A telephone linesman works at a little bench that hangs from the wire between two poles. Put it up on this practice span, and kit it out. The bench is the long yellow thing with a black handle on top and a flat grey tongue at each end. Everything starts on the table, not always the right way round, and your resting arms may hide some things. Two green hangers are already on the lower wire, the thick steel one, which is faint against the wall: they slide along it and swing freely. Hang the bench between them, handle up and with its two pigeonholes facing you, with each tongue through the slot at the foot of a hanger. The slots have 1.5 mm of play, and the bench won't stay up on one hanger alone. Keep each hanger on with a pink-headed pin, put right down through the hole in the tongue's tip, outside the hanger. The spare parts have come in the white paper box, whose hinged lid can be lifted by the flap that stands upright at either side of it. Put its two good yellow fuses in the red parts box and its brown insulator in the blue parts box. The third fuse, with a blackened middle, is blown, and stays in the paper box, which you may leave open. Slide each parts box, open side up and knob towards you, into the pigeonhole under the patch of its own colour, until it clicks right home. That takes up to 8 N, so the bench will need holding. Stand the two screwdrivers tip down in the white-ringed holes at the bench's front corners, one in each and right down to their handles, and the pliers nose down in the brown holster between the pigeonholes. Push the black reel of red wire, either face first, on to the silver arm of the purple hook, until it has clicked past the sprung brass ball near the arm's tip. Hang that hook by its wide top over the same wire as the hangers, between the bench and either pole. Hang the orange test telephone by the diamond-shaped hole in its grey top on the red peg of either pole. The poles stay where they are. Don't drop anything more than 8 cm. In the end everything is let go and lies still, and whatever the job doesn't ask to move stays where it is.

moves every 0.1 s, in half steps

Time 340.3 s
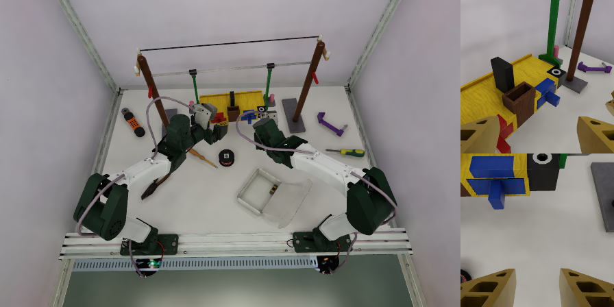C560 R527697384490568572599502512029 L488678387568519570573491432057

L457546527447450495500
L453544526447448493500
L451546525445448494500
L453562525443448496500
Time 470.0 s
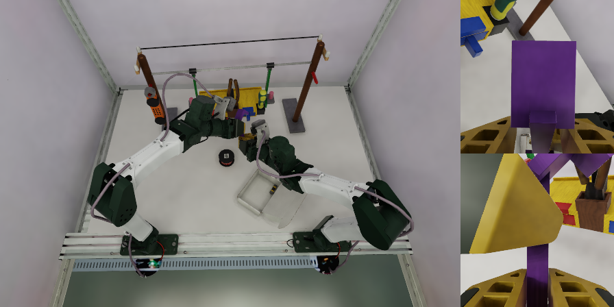C560 R505685373430524567571526565013 L505679380577550540563441451032

L503500495
L503500495
L503500495
L501500496
L503500495
L503500495
L501500496
L501500496
L503500495
L503500495
L501500496
L501500496498504500468
L501500496498504500468
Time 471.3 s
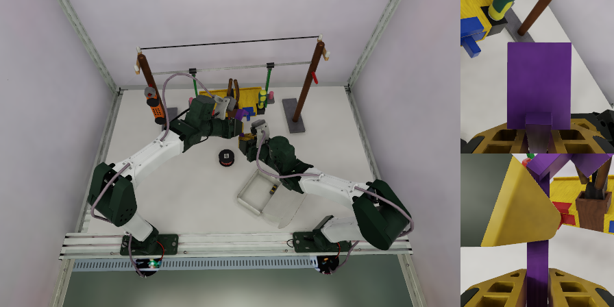C560 R505685373430524567571526565013 L505678380578549539563440450012

L501502496498504500488
L499502496498502500489
L499502496498502500489
L499502496
L499502496
L499502496
L499502496
L499502496
L499502496
L499502496
L501502496
L501502496
L501502496
L501502496
L499502496
L501502496
L501502496
L501502496
L499502496
L499502496
L499502496
L501502496
L501502496
L501502496
L501502496
L501502496
L501502496
L499502496
R500500500500500500519
R500500500500500500519
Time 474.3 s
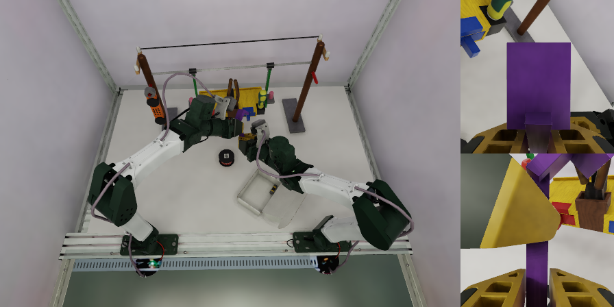C560 R505685373430524567571526565022 L506679379578550537562440450012

R500500500500500500515
L500498506
L499496511504496499490
L499496511504496499490
L499496511506496499490
L501496510506496499490
L499496511506496500490
L499496511506496500490
R520490480 L499496511506496499490
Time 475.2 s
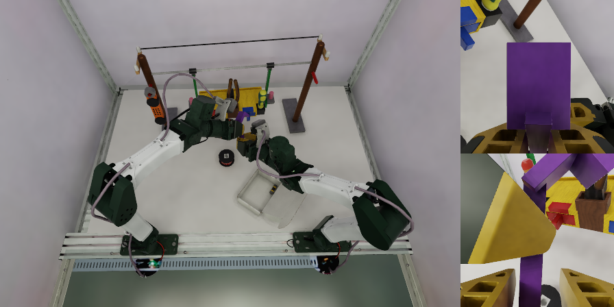C560 R505685373430524567571526565030 L506679378579550535561439450012

R540478461502498501500 L499496511506496499490
R541482459 L499496511506496500490
R544508454495496495508 L499496511506496500490
R542536454489496488508 L499496511504496501490
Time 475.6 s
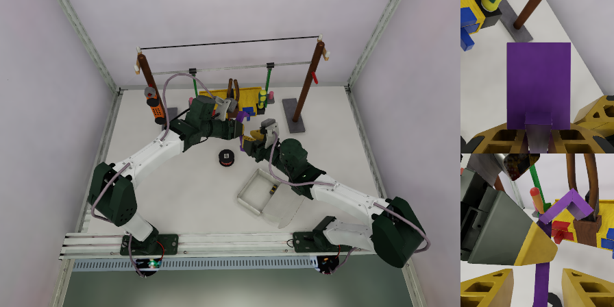C560 R511675367429515569570525567035 L506679378579550535561439450012

R540550455488496485507 L499496511504496501490
R536552456487494483500 L499498511504496501490
R520578472483492475508 L472482505517498494490
R508604483476490469507 L447466501528498487490
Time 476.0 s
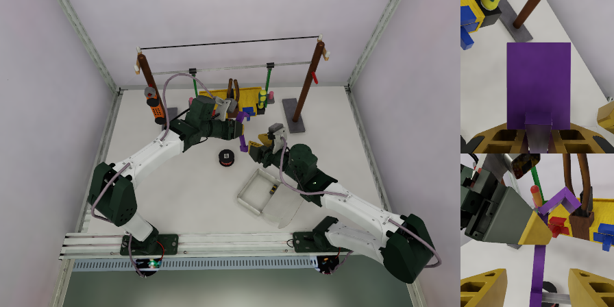C560 R515675363429517568570523568044 L505680378579550535561439450012

R501618489473490468500 L431458495535500483490
R495612495475486467519 L422432493546500478490
R491600498479484466519 L428412492553504472490
R491582498484484469510 L440420491551506475490
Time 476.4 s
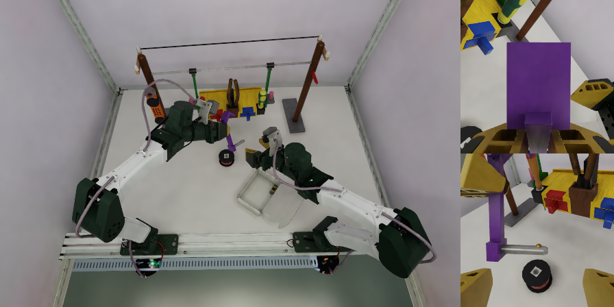C560 R514686364429531564570518569064 L492675376583538541556440443012

R487580497484484469506 L443424479551506475490
R482580501486482469506 L445426469551506473490
R482572501484484471500 L452434467545504476490
R471572507484486469500 L458426455549504473490
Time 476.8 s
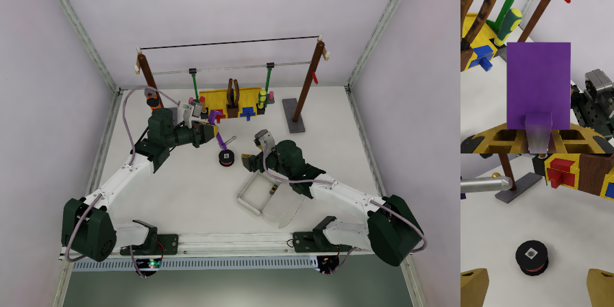C560 R512695365431543558568512572070 L484668371587521544548444432012

R460566514486486469500 L463424445549504473490
R462556514489488472500 L468436448542502477490
R458556515487488472507 L469432444541500475490
R457552519487490474507 L472432437543500473490
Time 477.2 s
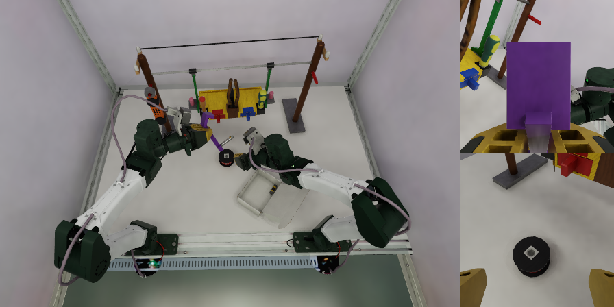C560 R504700370432552552565508576074 L479660362590504543539452422012

R460548521488492476500 L472446439537498476490
R458554523487492472510 L472434437539498474490
R460556523487494472510 L473428443539498474490
R464556522487494472505 L475438451533498475490
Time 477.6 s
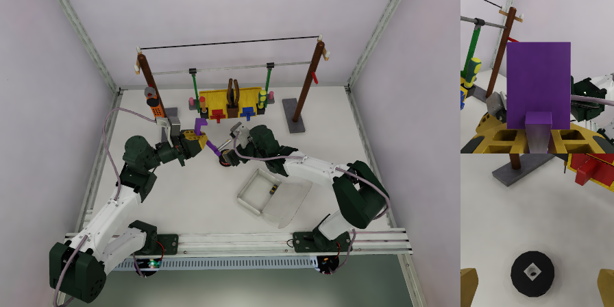C560 R495702376434558548561504579086 L476653352591488539532461414012

R476564512483496473500 L480456470524496481490
R486568503481498474500 L484474487513494486490
R490570501481500476500 L485488500508492492490
R497564495484500479500 L486496502504490493490
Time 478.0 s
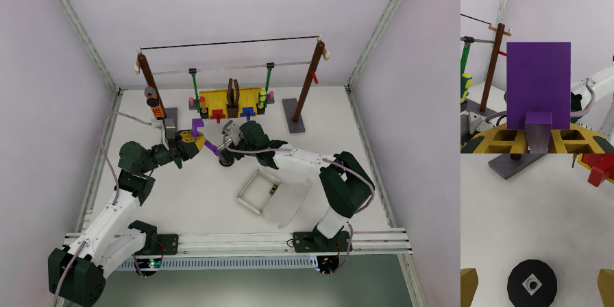C560 R491706379437564545560503580086 L476649348591482536529466411012

R502562493487500483500 L486498503504490493490
R506558492490502486500 L486498503504490493490
R505556495491502488500 L486498503505490495490
R503556495493502489500 L486496503505490495490
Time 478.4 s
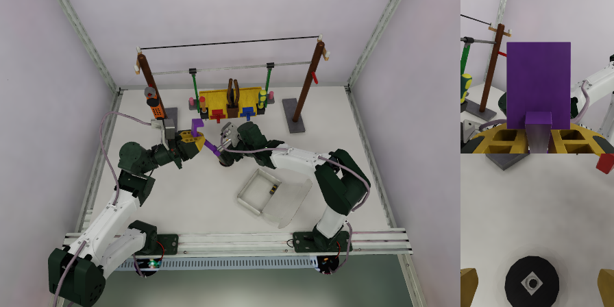C560 R490710379439566544560503580086 L476649348591481536528466411012

R501554496494500491500 L486498503503490495490
R501552496496500493500 L486498503503490495490
R501550496496500493500 L486498503505490495490
R504546493494500493500 L486498503505490495490
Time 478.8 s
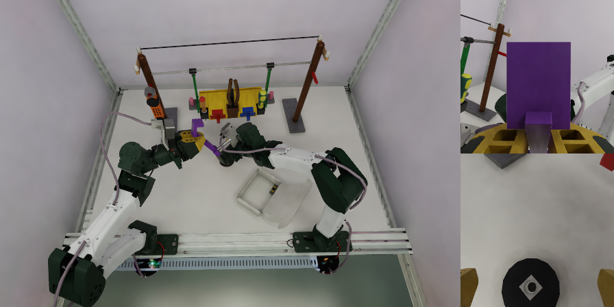C560 R490711380439566544560503580086 L476649348591481536528466411012

R506546490494502491500 L486498503505490495490
R507546488494502491500 L487498505505490495490
R507546488494502491500 L487498505503490495490
R510546489492502492500 L488496503503490495490
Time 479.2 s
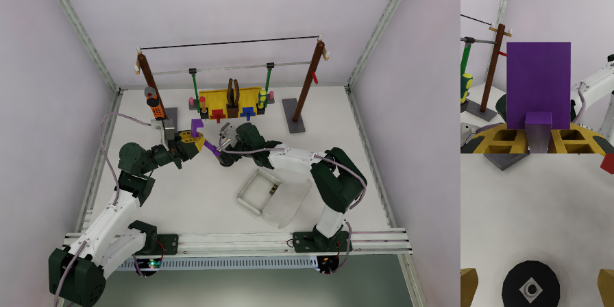C560 R489711380439565544560502580086 L475649348591481536529466410012

R510548489492502492500 L490496502503492495490
R512548489492502492500 L490496502503492495490
R512548489492502492500 L491498504501492496490
R511550487491502490500 L491498504501492496490
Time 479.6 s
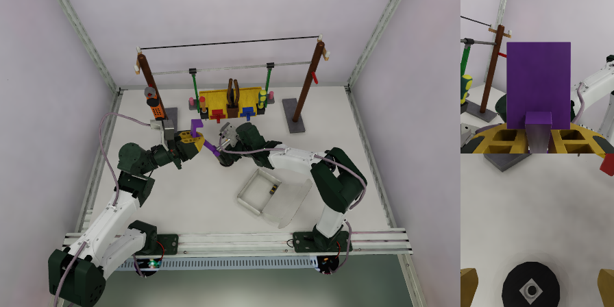C560 R489711380438565545560502580086 L475649348591481536529466410012

R511550487491502490500 L491498504501492496490
R511550487491502490500 L491498504501492496490
R511550487491502490500 L491498504501492496490
R511550487489502490500 L491498506503492495490
R511550487491500490500 L492496508503492497490
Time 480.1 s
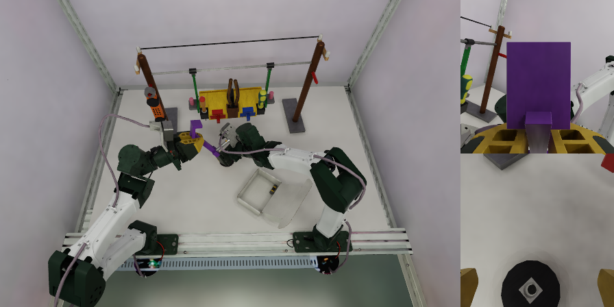C560 R489712380439566544560502580086 L475649348591480537529466410012

R510544489492500492500 L494496508501492498490
R510536489492500494500 L496496507501494498490
R508532490494500493500 L496498507
R508532490494500493500 L498498507
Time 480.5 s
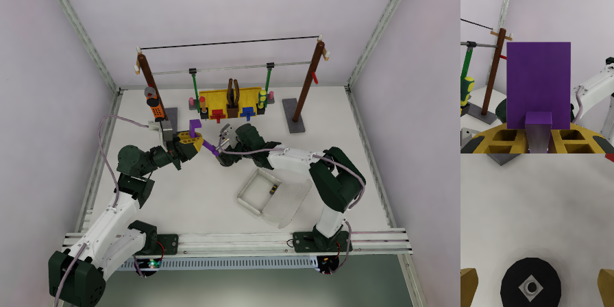C560 R489713380439566544560502580086 L474648348590479537529467410012

R508532490494500493500 L498500507
R508534490494500493500 L498500507
R508532490494500493500 L498500507
R506528492495500495500 L498500507
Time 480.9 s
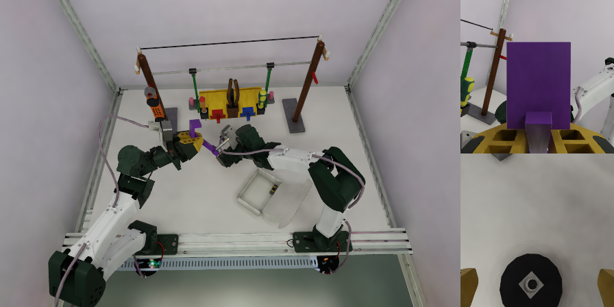C560 R490714379440567543560503580086 L474648348590479537529467410012

R505522495495500495500 L498500507
R505520495495500495500 L498500507
R505520495 L498502507
R505520495 L499502504
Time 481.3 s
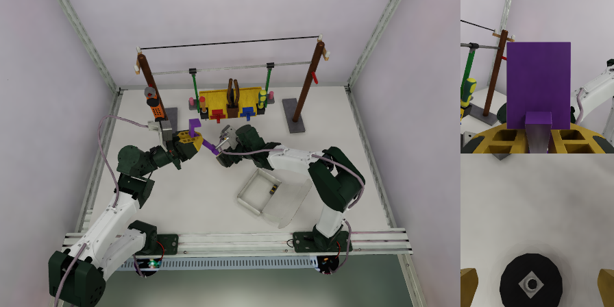C560 R490715379440567543560503580086 L474648348590478539531467411012

R505520495
R505520495
R505520495
R505520495
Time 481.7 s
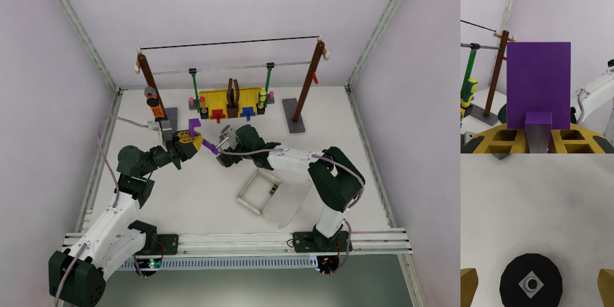C560 R490715379440567543560503580086 L474648348589478539531467411012

R505520495
R505518495
R505512495
R505508495
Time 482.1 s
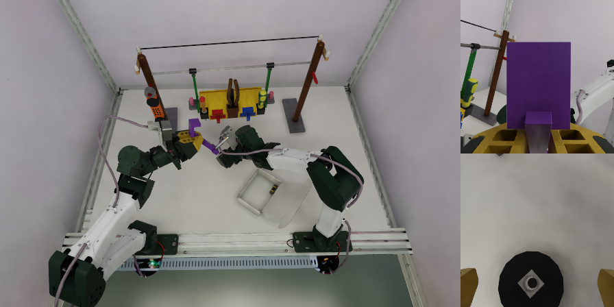C560 R490716379441568543560503580086 L474648348589478539531467411012

R505508495
R505508495
R497530495498506499500
R490546494498508499500
R489546497498510499500
R492536502500508502500
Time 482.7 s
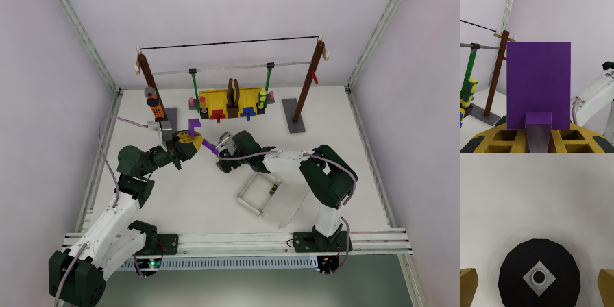C560 R489724377444572541561502579086 L474648348589478539531467411012

R494520510504508507500
R495516512504508509500
R494510510504506507500
R494506510504506507500
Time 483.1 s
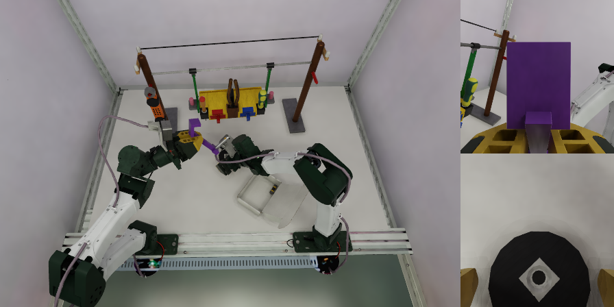C560 R489728377444571542562502578086 L474648349589478539531467411012

R494502510504504507500
R496506507504504507500
R497512505501504506500
R497514505501504504500
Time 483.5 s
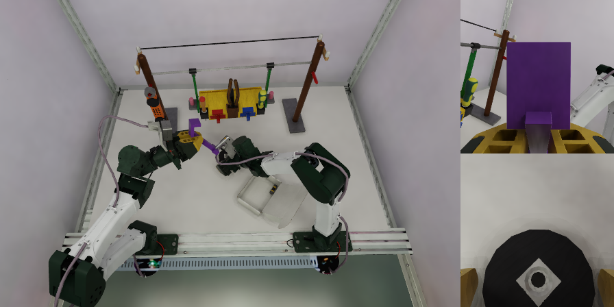C560 R489730377444571543562502578086 L474649349589478539531467411012

R496510507501504506500
R496502507501504506500
R498496507501504506500
R497494505501504506500
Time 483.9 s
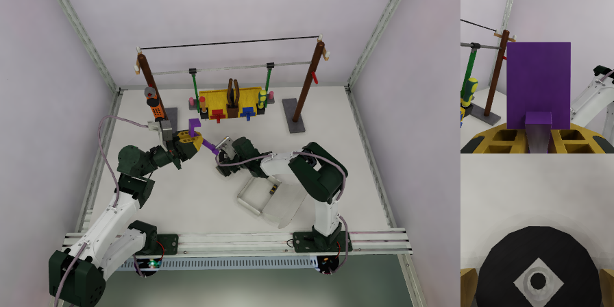C560 R489732377444571543562502578086 L474649349589478539531467411012

R497494505501504506500
R497494505501504504500
R497494505501504504500
R497494505501504504500
R497494505501504504500
R497494505501504504500
R497494505501504504500
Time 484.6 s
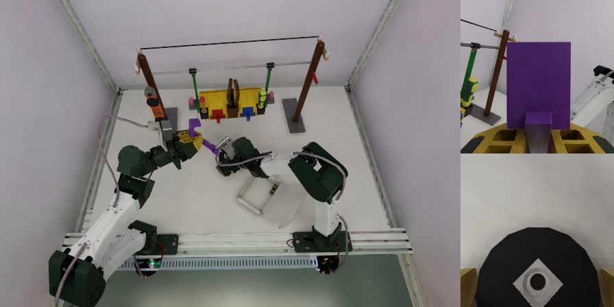C560 R489732378444570543562502578086 L474649349589478539531467411012

R497494505
R499496502
hold
hold
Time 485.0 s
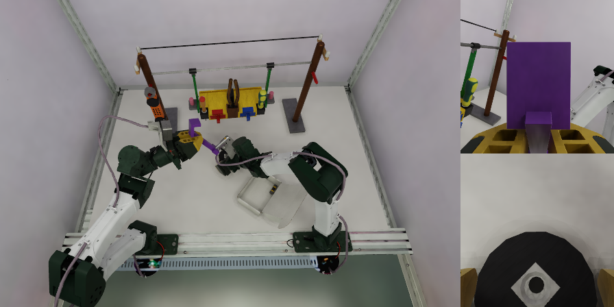C560 R489731378443569544563502577086 L474649349589478539531467411012

hold
hold
R500500500500500500460
R500500500500500500460
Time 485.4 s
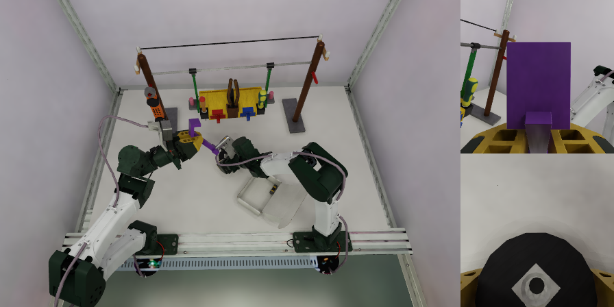C560 R489731378443569544564503577065 L474649349589478539531467411012

R500500500500500500460
R500502500500500500460
R500500500500500500460
R500500500500500500460
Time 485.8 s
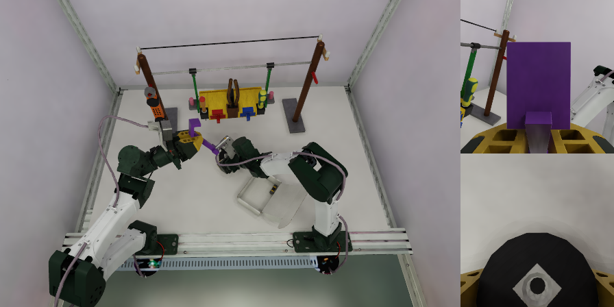C560 R489731378443569545564503577063 L474649349589478539531467411012

R503450505503498503490
R505402511506496507490
R512356507503496512490
R514312505501494520490
R510342508503494518490
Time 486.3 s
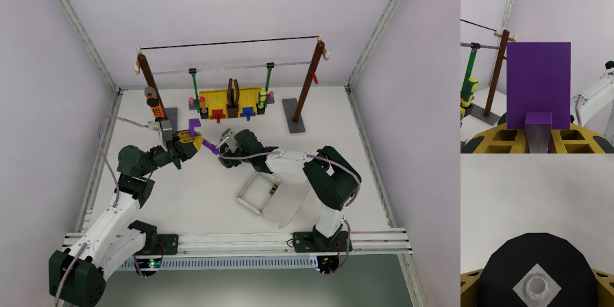C560 R490715379441566546564504577063 L474649349589478539531467411012

R523374486490490525490
R539412457474484527490
R544410447468480535490
R540390446470480545490
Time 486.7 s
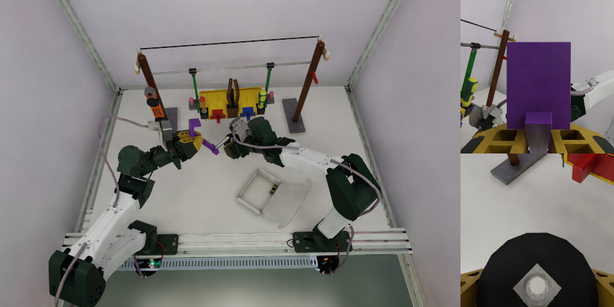C560 R496701379431560541561517577063 L474649349589478539531467411012

R528368449474476552490
R520358449477474555490
R518350450481472556490
R519338452486472557490
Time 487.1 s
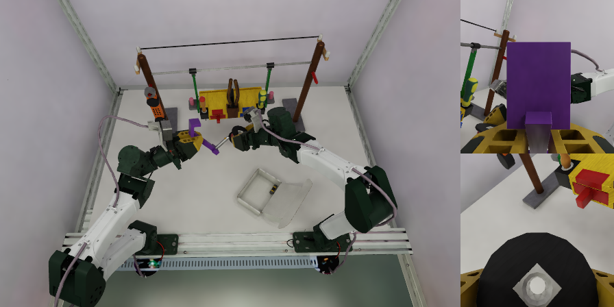C560 R502685376417545532551539577063 L474649349589478539531467411012

R520336448486470557490
R523336447488470557490
R527352444483472556490
R528368441481472554490
